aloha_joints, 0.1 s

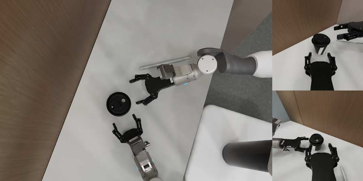R joints 18 18 -23 -97 19 31 12, 577 -48 125, 79 54 -28, 57 -82 2, 72. L joints -24 25 30 -76 -23 9 -28, 587 59 55, 66 -70 -27, -73 -68 -5, 72. Camera 517 133 1058, 6 -19 -98, -95 -30 0
[-0.412, 0.431, 0.522, -1.329, -0.410, 0.161, -0.482, 1.00, 0.318, 0.310, -0.406, -1.686, 0.326, 0.548, 0.204, 1.00]

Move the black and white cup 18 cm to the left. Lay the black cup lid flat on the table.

[-0.445, 0.421, 0.535, -1.277, -0.416, 0.163, -0.524, 1.00, 0.346, 0.298, -0.422, -1.667, 0.329, 0.581, 0.214, 1.00]
